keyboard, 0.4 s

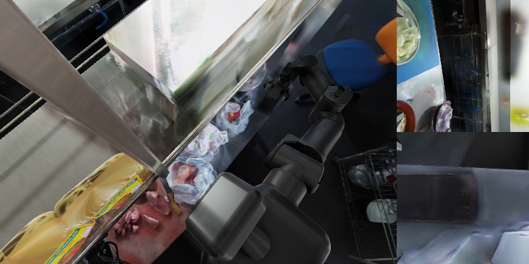R 424 1051 578, 0 100 0, -80 0 60, 107. L -443 891 -37, -55 28 79, 82 1 57, 107. Camera 1108, 0 95 32, 100 0 0

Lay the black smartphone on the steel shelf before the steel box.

R> a2 f16 s6 x8
